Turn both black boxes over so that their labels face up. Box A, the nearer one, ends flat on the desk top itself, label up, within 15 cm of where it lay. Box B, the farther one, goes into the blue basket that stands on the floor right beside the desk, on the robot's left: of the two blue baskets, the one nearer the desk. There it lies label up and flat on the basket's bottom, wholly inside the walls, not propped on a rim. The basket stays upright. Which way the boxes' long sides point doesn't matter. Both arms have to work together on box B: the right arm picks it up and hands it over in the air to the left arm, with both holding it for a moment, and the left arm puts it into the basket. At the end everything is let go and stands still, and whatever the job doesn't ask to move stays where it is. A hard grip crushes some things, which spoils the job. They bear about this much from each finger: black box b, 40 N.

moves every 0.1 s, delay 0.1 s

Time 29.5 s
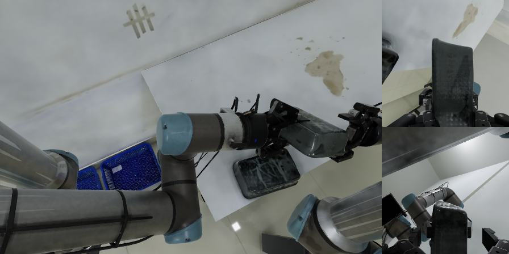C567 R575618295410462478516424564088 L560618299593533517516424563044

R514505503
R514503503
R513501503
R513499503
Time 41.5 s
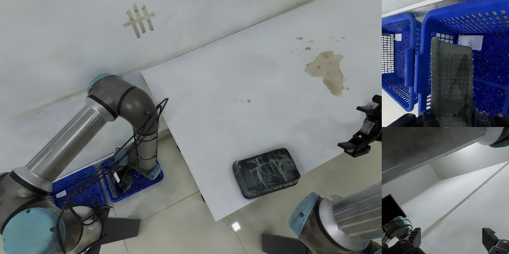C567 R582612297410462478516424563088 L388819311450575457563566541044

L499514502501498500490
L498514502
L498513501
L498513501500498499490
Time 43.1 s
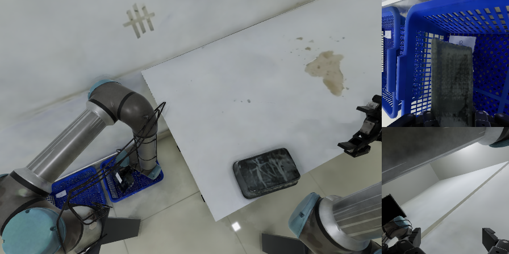C567 R582612297410462478516424563088 L387828312452576456562565544044

L499504500
L499504500
L499504500
L499504500
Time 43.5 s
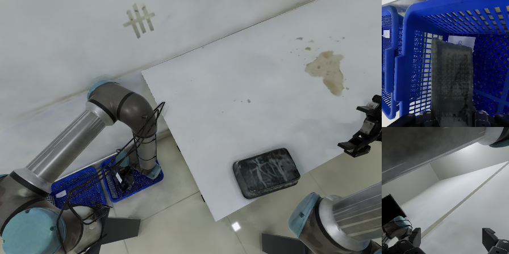C567 R582612297410462478516424563088 L387829313452576456562564545044

L499504500500499500490
L499504500
L499504500
L499503500
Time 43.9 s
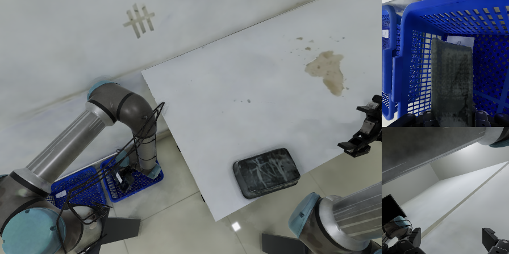C567 R582612297410462478516424563088 L387830313453576456562564545044

L500502499
hold
hold
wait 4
L500500500500500500540
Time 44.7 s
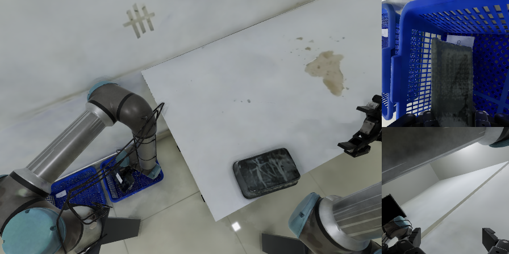C567 R582612297410462478516424563088 L387830313453576456561564545044

L500501501500500500540
L500501501500500500540
L500501501500500500540
L502504502500500500538
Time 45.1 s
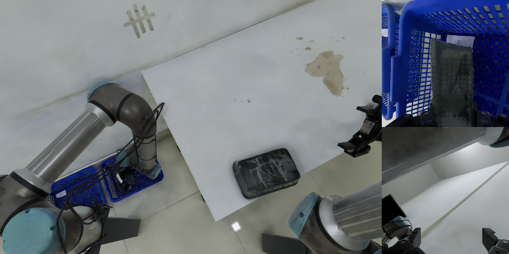C567 R582612297410462478516424563088 L387830313453576456561564545065

L504507503500500500522
L506509505500500500507
L508511505
L509512506
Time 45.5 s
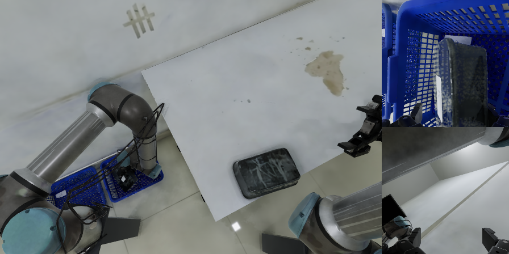C567 R582612297410462478516424563088 L388832313453576456561565545087

L509513506
L509512507
L510512507
L511510508
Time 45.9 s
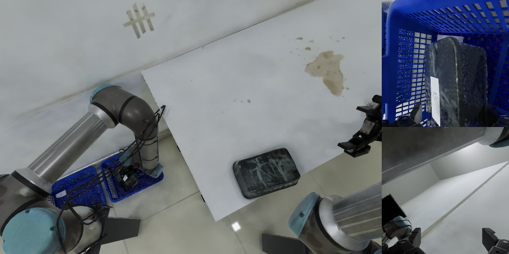C567 R582612297410462478516424563088 L390835315453576456561564545087

L512508509
L513504509
L513501509
L512496509
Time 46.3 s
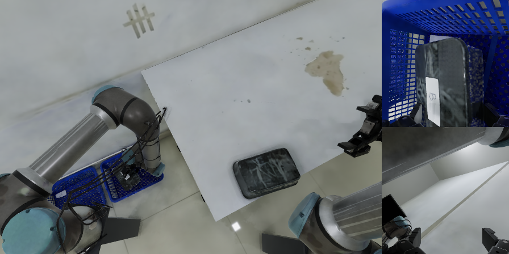C567 R582612297410462478516424563088 L392837317453576456561565545087

L512493508
L510489508
L509486507
L507484506
